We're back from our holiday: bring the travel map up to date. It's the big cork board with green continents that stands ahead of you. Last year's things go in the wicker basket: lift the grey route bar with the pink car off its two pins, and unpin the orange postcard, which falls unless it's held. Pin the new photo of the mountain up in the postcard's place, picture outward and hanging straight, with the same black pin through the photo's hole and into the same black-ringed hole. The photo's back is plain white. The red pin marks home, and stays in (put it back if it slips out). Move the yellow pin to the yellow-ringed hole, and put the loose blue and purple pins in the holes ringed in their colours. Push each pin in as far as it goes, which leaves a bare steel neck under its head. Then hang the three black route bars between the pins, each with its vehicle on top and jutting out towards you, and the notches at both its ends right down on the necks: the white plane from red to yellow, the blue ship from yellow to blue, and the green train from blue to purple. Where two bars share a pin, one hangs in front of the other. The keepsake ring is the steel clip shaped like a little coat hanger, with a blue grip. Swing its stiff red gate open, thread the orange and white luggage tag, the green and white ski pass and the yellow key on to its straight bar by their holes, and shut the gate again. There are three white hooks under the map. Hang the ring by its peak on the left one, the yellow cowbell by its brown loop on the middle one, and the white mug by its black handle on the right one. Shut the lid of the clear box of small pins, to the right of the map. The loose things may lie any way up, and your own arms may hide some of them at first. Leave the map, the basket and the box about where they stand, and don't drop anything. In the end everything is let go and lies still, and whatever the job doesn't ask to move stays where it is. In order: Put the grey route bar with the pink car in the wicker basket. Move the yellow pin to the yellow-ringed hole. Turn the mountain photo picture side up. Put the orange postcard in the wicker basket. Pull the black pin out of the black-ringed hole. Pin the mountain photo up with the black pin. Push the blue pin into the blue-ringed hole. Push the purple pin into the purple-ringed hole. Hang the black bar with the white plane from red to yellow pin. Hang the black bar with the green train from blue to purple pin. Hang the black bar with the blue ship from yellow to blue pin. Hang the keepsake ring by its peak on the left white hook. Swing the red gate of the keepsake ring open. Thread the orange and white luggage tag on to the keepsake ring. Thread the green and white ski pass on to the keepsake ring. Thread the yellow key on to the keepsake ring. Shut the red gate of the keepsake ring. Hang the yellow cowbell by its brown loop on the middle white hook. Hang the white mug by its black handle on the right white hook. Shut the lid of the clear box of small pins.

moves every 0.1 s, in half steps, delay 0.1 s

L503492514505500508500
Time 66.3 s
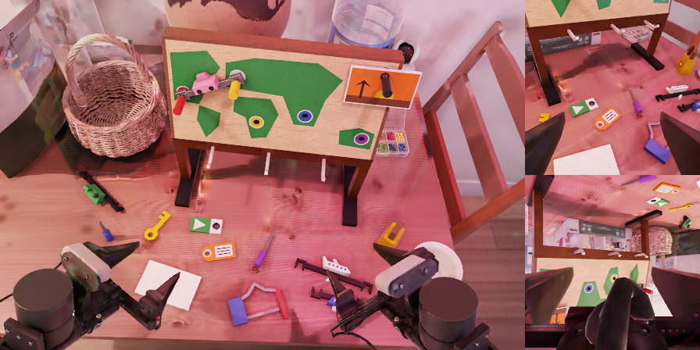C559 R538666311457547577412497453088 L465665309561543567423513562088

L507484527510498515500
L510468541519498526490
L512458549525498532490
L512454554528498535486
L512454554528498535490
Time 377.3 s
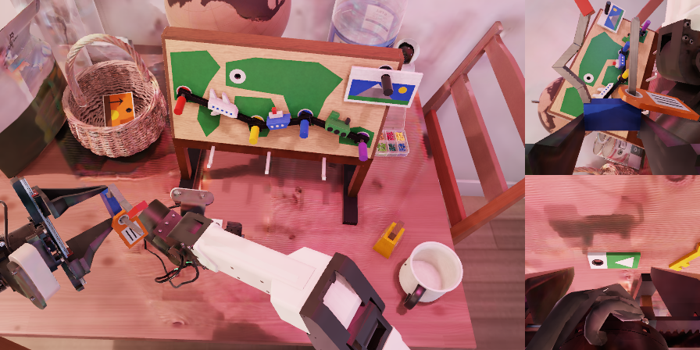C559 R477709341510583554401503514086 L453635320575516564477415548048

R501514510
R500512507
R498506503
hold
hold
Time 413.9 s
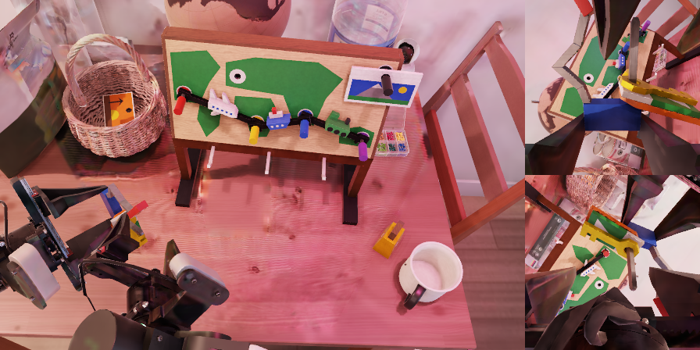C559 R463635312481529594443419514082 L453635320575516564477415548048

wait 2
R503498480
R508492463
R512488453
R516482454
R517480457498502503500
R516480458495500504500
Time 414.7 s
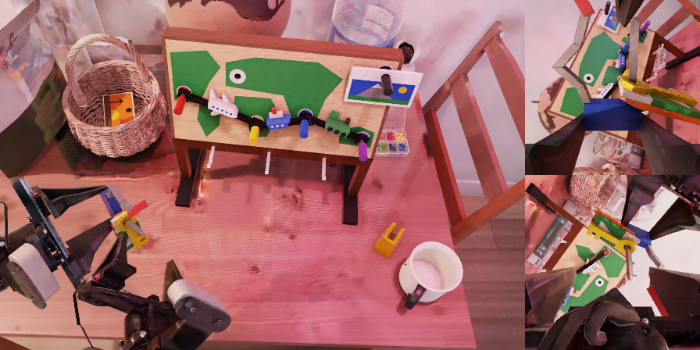C559 R464634304480530593442420513082 L453635320575516564477415548048

R518474459489494507500
R519470460481486512500
R520468463473480517490
R516470465471476517490
R514474473471474517484
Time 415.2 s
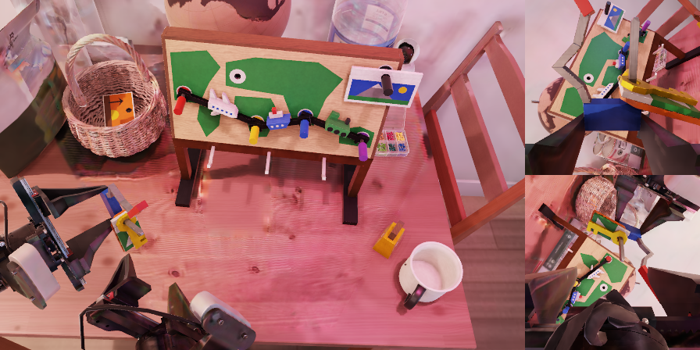C559 R468627293468541586447417519076 L453635320575516564477415548048

R512476479471474517488
R514478488471474517484
R513480489472472518489
R511480493472472518486
R509478494473472521490
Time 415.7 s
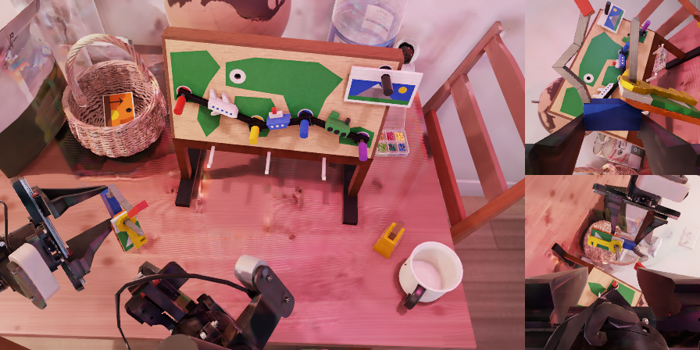C559 R471621289445552565454416529052 L453635320575516564477415548048

R507480497473472521486
R505478499475470522490
R506476501475470522487
R506474501475470522491
R504476505475470522486
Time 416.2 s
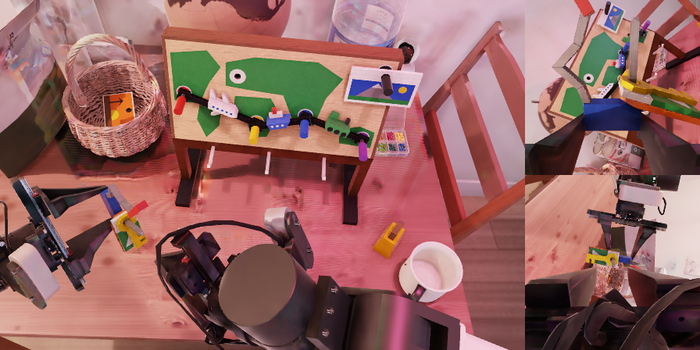C559 R473617289427554542459417538034 L453635320575516564477415548048

R503476507475470522490
R502476508477468523486
R502474508477468523490
R497474512477468523489
R496476514477468523493
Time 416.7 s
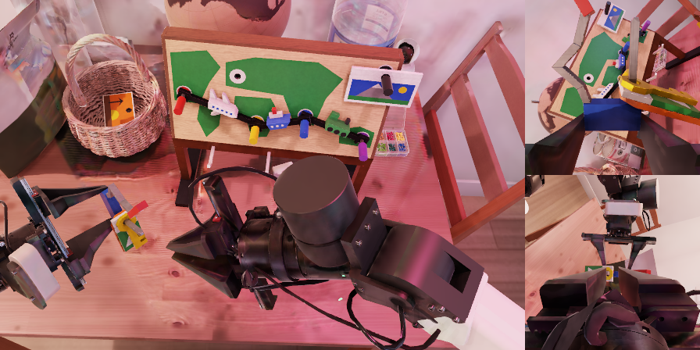C559 R475612293412546510463420548011 L453635320575516564477415548048

R496472518477468523490
R494472522477468523495
R489474526477470523500
R488474528477470523500
R484474530480474521500
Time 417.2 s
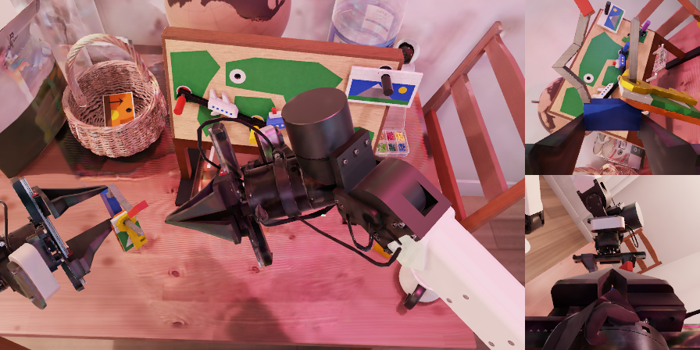C559 R474607300407531481464425556000 L453635320575516564477415548048

R481476531482476517500
R472482518487482513500
R467488508490488508500
R460492492496492507500
R457498483498496503500
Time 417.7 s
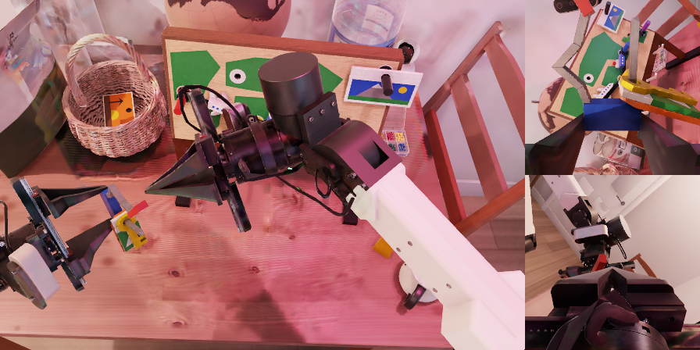C559 R468604306408519466463428559000 L453635320575516564477415548048

R477502479
R501508479
R515510476
R517508473
R516510474
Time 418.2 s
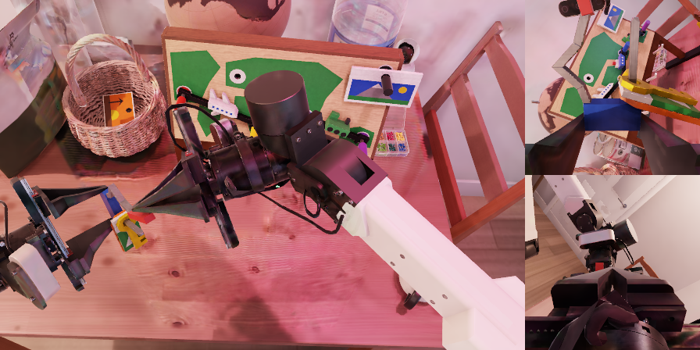C559 R466608301408518465463429560000 L453635320575516564478415548048

R516514474
R512518477
R509522477
R504528482
R502532485
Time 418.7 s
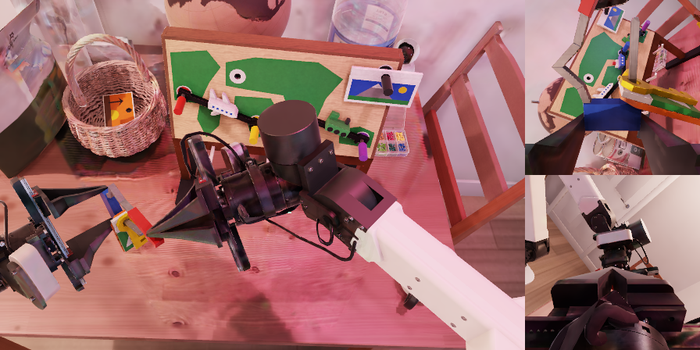C559 R469614297408518465463429560000 L453635320575516564477415548048

R501518491
R498514496
R495516497
R494520499
R496512500
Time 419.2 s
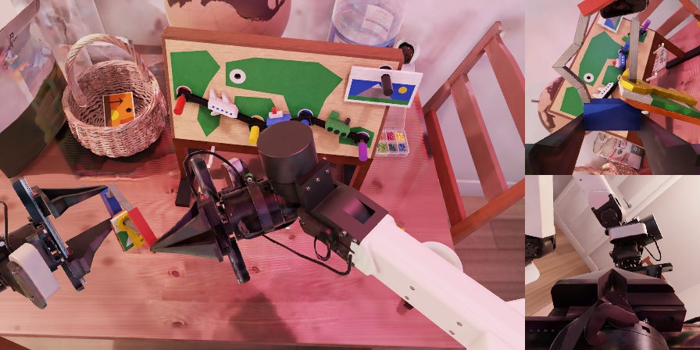C559 R469620295408518464463429559000 L453635320575516564477415548048

R495508501
R493510503
R491514504
R491514504
R491512504
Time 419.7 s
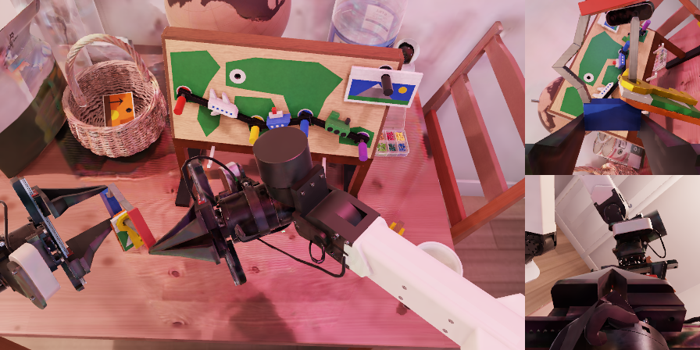C559 R468623296408518464463428559000 L453635320575516564477415548048

R492508505
R496504502
hold
hold
hold
